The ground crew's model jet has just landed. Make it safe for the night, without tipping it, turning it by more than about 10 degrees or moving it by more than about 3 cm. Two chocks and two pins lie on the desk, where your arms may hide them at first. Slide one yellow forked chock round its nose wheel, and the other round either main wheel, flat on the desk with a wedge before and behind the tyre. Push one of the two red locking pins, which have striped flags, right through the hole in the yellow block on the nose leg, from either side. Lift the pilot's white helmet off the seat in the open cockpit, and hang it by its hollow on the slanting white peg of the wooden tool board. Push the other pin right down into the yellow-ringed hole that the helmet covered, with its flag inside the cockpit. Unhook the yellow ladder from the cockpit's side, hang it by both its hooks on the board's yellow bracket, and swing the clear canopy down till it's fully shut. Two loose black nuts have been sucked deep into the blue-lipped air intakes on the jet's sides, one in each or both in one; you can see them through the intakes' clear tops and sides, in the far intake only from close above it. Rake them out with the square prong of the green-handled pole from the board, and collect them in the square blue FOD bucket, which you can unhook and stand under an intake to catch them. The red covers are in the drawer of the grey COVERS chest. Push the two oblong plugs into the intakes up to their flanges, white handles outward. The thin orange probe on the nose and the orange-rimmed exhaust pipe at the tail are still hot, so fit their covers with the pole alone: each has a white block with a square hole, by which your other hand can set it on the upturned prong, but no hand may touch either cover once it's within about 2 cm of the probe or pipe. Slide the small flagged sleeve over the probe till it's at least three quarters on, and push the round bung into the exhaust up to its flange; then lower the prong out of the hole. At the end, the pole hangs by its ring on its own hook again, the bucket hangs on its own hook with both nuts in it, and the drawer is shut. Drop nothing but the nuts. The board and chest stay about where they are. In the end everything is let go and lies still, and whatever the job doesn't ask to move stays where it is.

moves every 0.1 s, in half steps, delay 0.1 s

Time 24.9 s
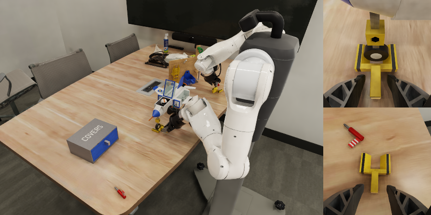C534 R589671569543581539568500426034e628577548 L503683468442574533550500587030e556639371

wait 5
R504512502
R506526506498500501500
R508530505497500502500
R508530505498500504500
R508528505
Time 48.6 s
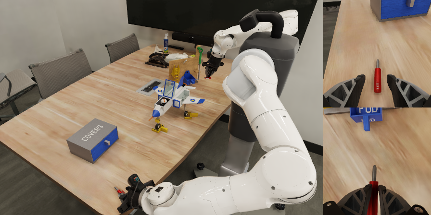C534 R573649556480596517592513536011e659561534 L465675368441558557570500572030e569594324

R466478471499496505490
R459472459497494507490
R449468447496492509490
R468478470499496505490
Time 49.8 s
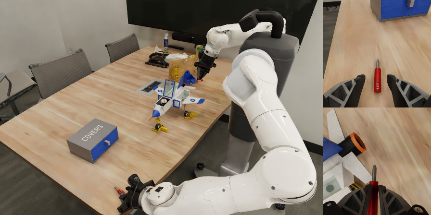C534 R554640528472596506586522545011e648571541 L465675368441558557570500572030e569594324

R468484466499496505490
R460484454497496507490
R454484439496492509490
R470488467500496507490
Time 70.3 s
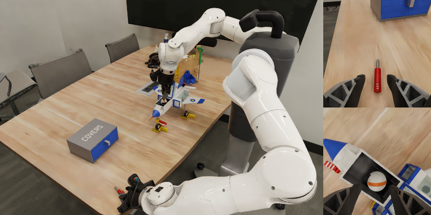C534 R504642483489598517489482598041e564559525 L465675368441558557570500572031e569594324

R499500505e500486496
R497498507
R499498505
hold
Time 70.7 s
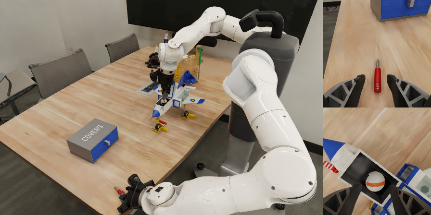C534 R504642484489598517488482598041e564557525 L465675368441558557570500572031e569594324

hold
hold
hold
hold
hold
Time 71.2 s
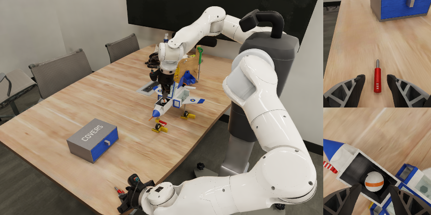C534 R504641484489598517488481598041e564557525 L465675368441558557570500572031e569594324

R500510500
R499520503
R499528503
R499528503e493496492
R501518502e494486490
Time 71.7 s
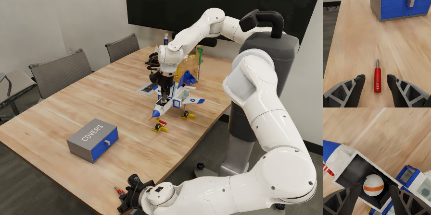C534 R504645484489598517488482598041e563559525 L465675368441558557570500572031e569594324

R499510505
R498512504
R499516503
R501518502
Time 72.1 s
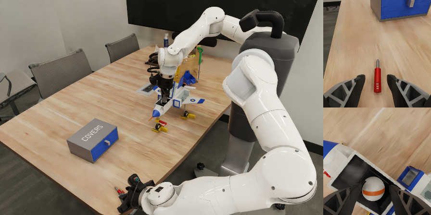C534 R503648485489598518488481597041e563558524 L465675368441558557570500572031e569594324

R500518500
R498518501
R500514500
R502508499502502499460e496494493
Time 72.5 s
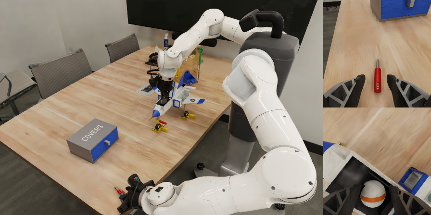C534 R503651486489598518488481598041e562560524 L465675368441558557570500572031e569594324

R502502499500502500460e496492493
R500500500500500500468
R500500500500500500468
R500500500500500500468
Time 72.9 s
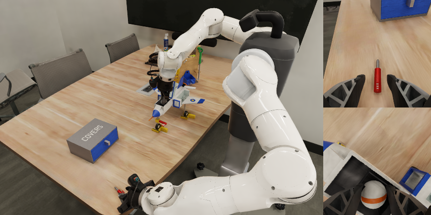C534 R503651486489598518489481598033e562558523 L465675368441558557570500572031e569594324

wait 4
R500480500
R500458500
R488440507504500507490
R479432515510502513490
R470444532511504514490
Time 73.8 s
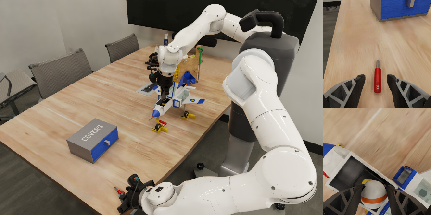C534 R502643487487597520490478597033e564554523 L465675368441558557570500572031e569594324

R465458547511504514490
R463464555511504514490
R479478534508502509490
R490484541506504506490
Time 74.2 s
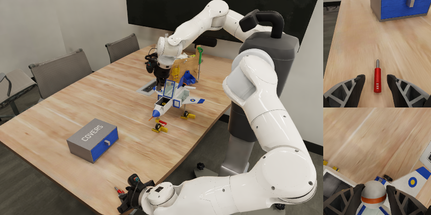C534 R496635495478593528495470595033e566550525 L465675368441558557570500572031e569594324

R490484560510504508490e519484512
R490482572511506510490e524482516
R495488543506504506490
R505490544505502504490
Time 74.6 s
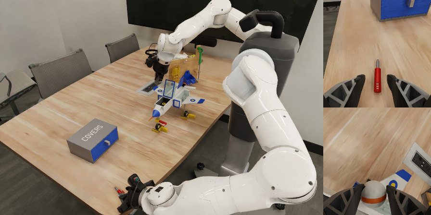C534 R493631506474590534499464593033e570547527 L465675368441558557570500572031e569594324

R510488559508502505490
R514488573509504506490
R509494541505502504490
R517496539505504501490
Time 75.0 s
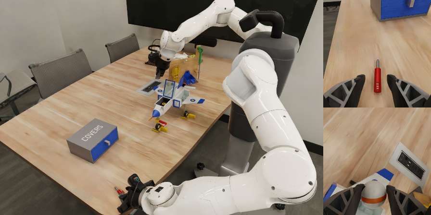C534 R495629518471587539503460591033e576547532 L465675368441558557570500572031e569594324

R524492555508502505490e535486519
R528490569509504506490e545488524
R520494541507504503490
R523496538505502501490
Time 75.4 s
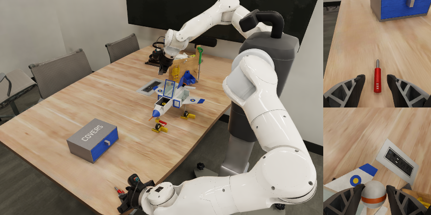C534 R499628529469584544506455589033e582546536 L465675368441558557570500572031e569594324

R530494554507502503490
R538494563508504505490
R525498537
R526498536504502502490
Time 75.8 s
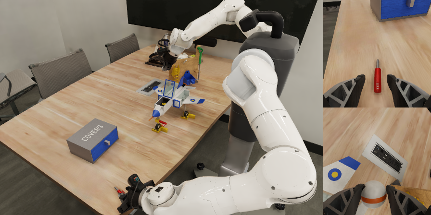C534 R505626539468581549509451587033e590546540 L465675368441558557570500572031e569594324

R536496548507504503490e543494513
R544498557507504503490e553494514
R528496535
R531498535504502502490
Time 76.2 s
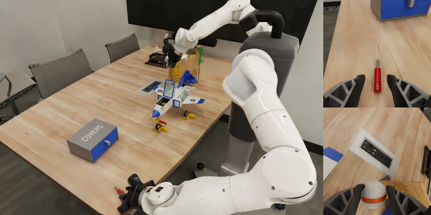C534 R511626549467578553512447584033e599546543 L465675368441558557570500572031e569594324

R538498547507502503490
R548502555508506502490
R531502532
R531502532504502502490
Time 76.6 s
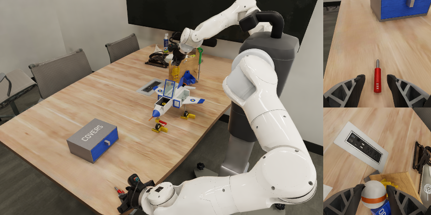C534 R519625558467574558515444581033e608548545 L465675368441558557570500572031e569594324

R541500545507502503490e550504505
R551504553508504502490e556508503
R531500532505502501490
R532504530504504502490
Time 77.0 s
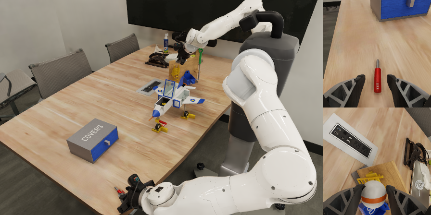C534 R526625567466571562517440578033e617550546 L465675368441558557570500572031e569594324

R540502543509504504490
R550510552508504502490
R532508530
R529508529505504501490
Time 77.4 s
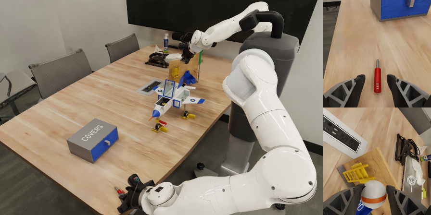C534 R534626576466566567520436574033e626555547 L465675368441558557570500572031e569594324

R530508538511504503490e524508497
R533514536509506504490e524508497
R527510528507504503490
R521508523505502501490
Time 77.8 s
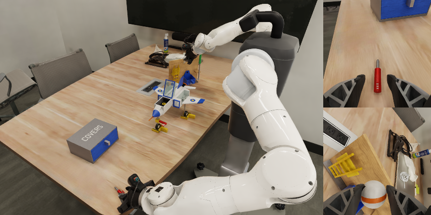C534 R539627582467561572524432569033e631557546 L465675368441558557570500572031e569594324

R513508518505502501490
R508508516505504501490
R508510516505504501490
R508510514
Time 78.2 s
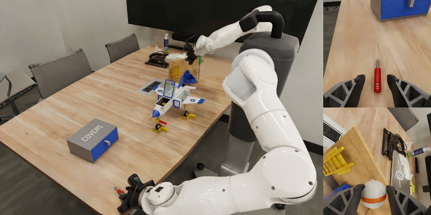C534 R542628587467557575526429565033e633558546 L465675368441558557570500572031e569594324

R507510512504502500490
R507510512e491494501
R506510510504502500490
R503502510
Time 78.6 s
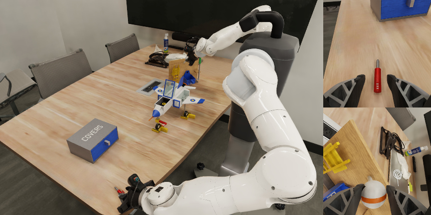C534 R543630589468555577527427563033e632558546 L465675368441558557570500572031e569594324

R502502503
hold
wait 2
R499510505
R496516512
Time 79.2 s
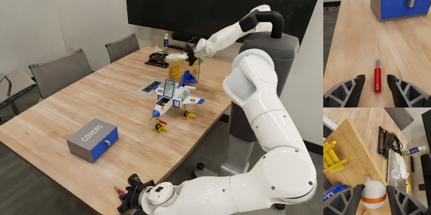C534 R543631590468554578528426562033e631558547 L465675368441558557570500572031e569594324

R495516515
R496512512
R496510509
R496510509
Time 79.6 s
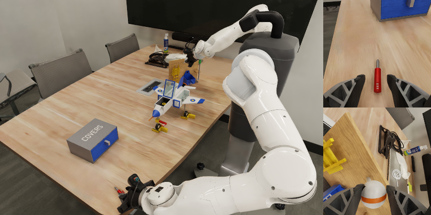C534 R543633592468554578528426562033e629558547 L465675368441558557570500572031e569594324

R496510509
R495510510
R494506506
R497500502500498500521
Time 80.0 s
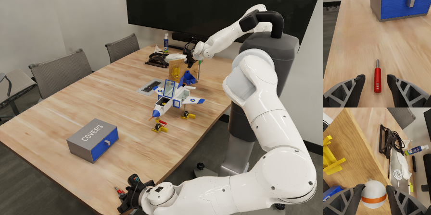C534 R542636594468554578527426562033e627558547 L465675368441558557570500572031e569594324

R497498499498498501521
R500498500498500501517
hold
hold
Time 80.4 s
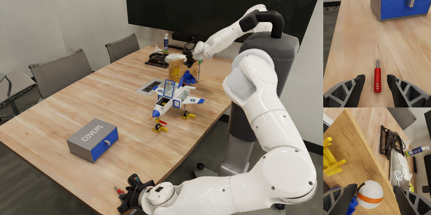C534 R542636594468554578527427563052e627558547 L465675368441558557570500572031e569595324

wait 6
L494510506
L489520513
L488522514
L488522512
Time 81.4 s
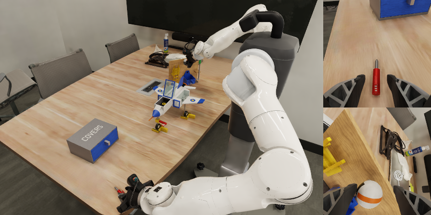C534 R542636594468554578527427563052e627558547 L464677370442558557570500572031e568596325

L491514505
L493512504
L491512505
L491512505
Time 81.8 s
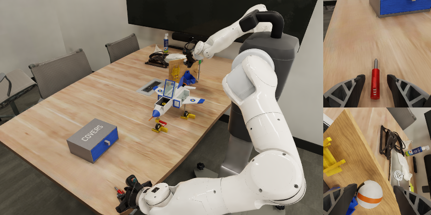C534 R542636594468554578527427563052e627558547 L462680372442558557570500572031e565598326

L494508501
L497508502
L495510503
L493512504
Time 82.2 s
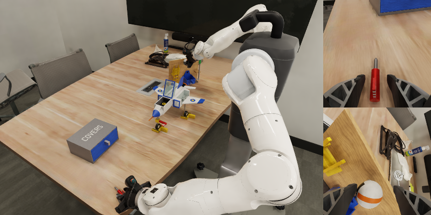C534 R542636594468554578527427563052e627558547 L461683373442558557570500572031e563599326

L493510504
L497506502500500500469
L497502499500500500469
L497500499500500500484
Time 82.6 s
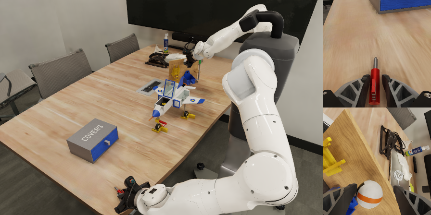C534 R542636594468554578527427563052e627558547 L460684373442558557570500572014e562600327

L500500500500500500489
L500500500500500500489
L500500500500500500489
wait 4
R508488483 L501478502499504503490
R514476466 L500458504496508505490
R521476466501504509481 L499456510491516512490
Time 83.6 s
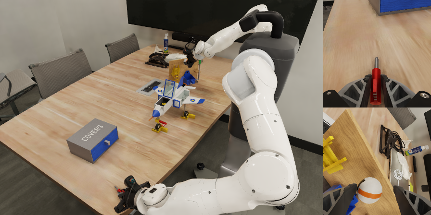C534 R543634592468554578527427563052e630559547 L460681373442557558571501571011e562599326

R528482476499508517481 L502468515488524519490
R533496492494512525489 L504474519486528520490
R531500505493514530500 L504474521486528520490
R530504510493516530500 L505472527486528520490
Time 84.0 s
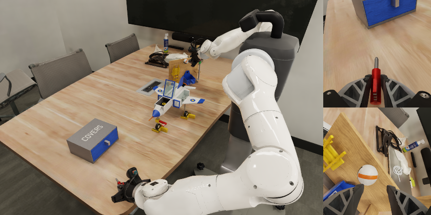C534 R549632589466552579541433562034e640565545 L460675376445555562581517556011e562595324

R525506511493516530500 L507472531486528520490
R525504511493516530500 L506470536487528522490
R527506509493516530500 L507472538489528521490
R527504509493516530500 L507472542489528521490
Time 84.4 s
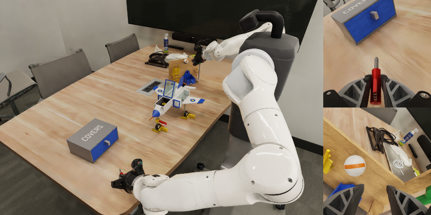C534 R555633591464548580562448559034e651575540 L462669383450554568587535536011e560592324

R531504509493516530500 L508472544489528521490
R536502509494516532500 L508470549490528522490
R542506507493516530500e546534456 L510470550490528522490
R545506508493516530500e543524455 L512470554489528521490
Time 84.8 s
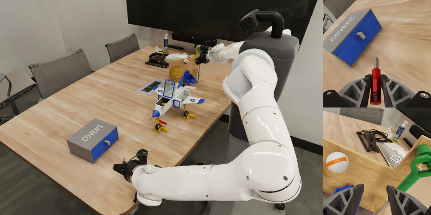C534 R561634593463544582578468553034e660585532 L464664392457553573585551514011e557590323

R547506511494516529500 L512470554489528521490
R539510514493516527500 L514470557492530521490
R531508516492516529500 L514472557492530521490
R519508516494512525500 L515472559492528521490
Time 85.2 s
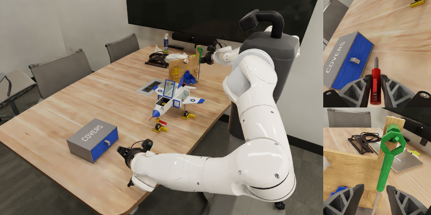C534 R569635595462540583589489545034e667590524 L467658403465553577577563491011e554588323

R510504517497510518500 L516470561492528521490
R505504509498506508500 L518470561493530523490
R503502505 L518472561493530523490
L520474560494528520490
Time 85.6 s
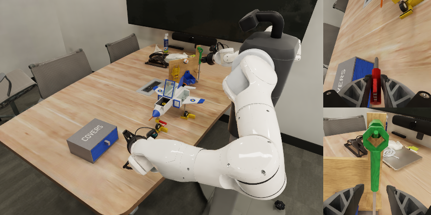C534 R571636597463539584591500540034e668593521 L470653416473553580562574472011e548586324

L518474561494530520490
L521476562493530523490
L522476559493528523490e464490510
L524476558494528520490
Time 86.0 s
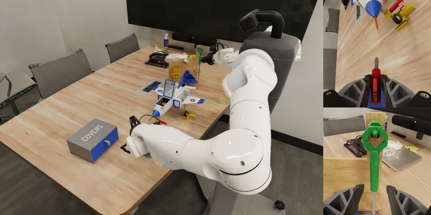C534 R571636597463539585592500540034e668593521 L474648428483554582541580456011e540583326

L520476560495530522490
L522478559493530523490
L525480557493528523490
L524480555495528522490
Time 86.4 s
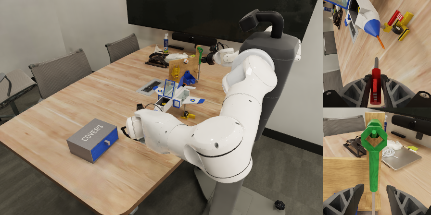C534 R571636597463539585592500540034e668593521 L478644439491557582520582446011e532578329

L526482554495528522490
L523484554493528523490
L525484553493528523490
L524486551496528524490
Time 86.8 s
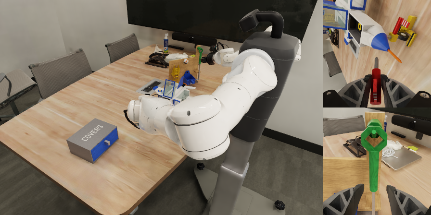C534 R571636597463539585592500540034e668593521 L484640452499560580491580440011e519568337

L526486550496528524490
L526488547493528523490
L525486548496528524490
L524488547496528524490
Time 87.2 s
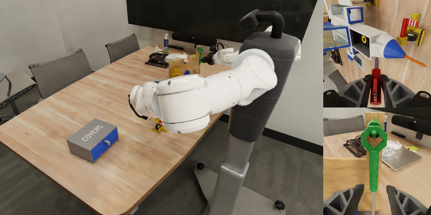C534 R571636597463539585592500540034e668593521 L489637462504564577465573441011e511560346

L524492544494528525490e471462553
L523492542494528525490
L521492539496526524490
L517492539497526525490
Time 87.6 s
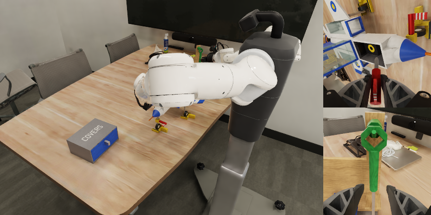C534 R571636597463539585592500540034e668593521 L494636471508569572441562448011e505553357

L517496536495526526490
L518496534495526526490
L517498532494526525490
L513500529494524525490
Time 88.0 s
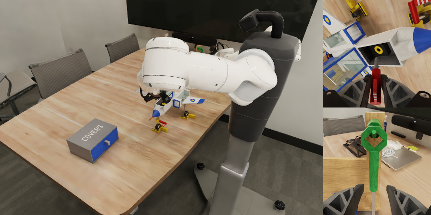C534 R571636597463539585592500540033e668593521 L498635478509573568421547460011e502547367

L512502528495524526490
L512506523495524526490
L511506522495524526490
L509508518495524526490
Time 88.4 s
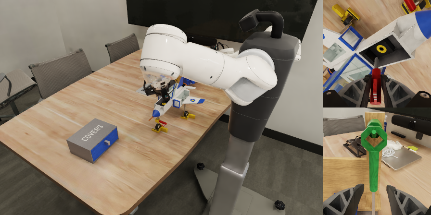C534 R571636597463539585592500540033e668593521 L501636483507577564409531472011e501544375

L505510516496524528490
L503510512495522526490
L503510510495520522490
L501508506498514515490
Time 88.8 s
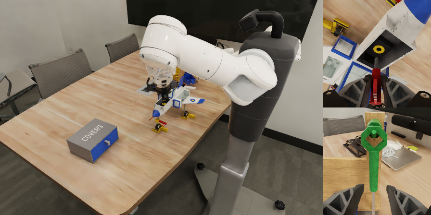C534 R571636597463539585592500540033e668593521 L503639486502581559401509491012e501541383

L499510503499506510490
L499512503500504507490
L504514502499506505490
L501512502499504505490
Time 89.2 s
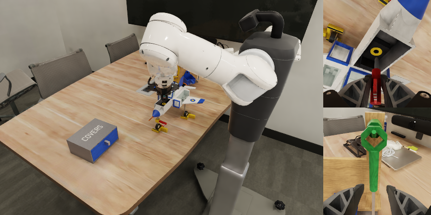C534 R571636597463539585592500540033e668593521 L503641487499581558400502496012e501540386

L498506501
hold
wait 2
L501502502
L501506502
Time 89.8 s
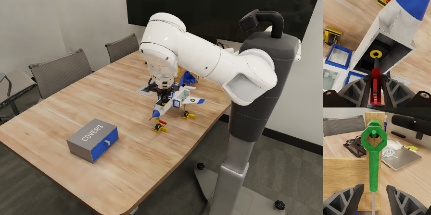C534 R571636597463539585592500540033e668593521 L503642487498582558400500497012e500540388

L501508502
L499508503
L498508501
L498510501
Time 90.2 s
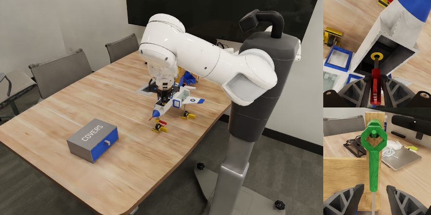C534 R571636597463539585592500540033e668593521 L504644487498582558400500498012e500541389

L498512501
L500512500
L500506500
hold
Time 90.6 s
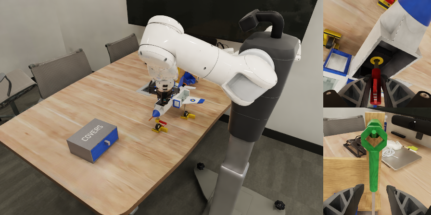C534 R571636597463539585592500540033e668593521 L504646487498582558400500498012e499542389

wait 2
L498506501499500498490
L498512501
L500514500
L500514500
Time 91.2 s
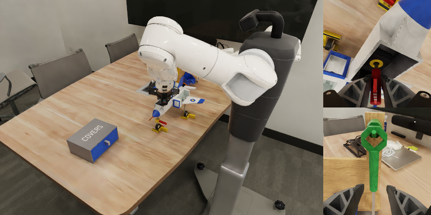C534 R571636597463539585592500540033e668593521 L503648487499582557400500498012e499543390

L500514500
L500514500
L498508501
L498502501498500501514
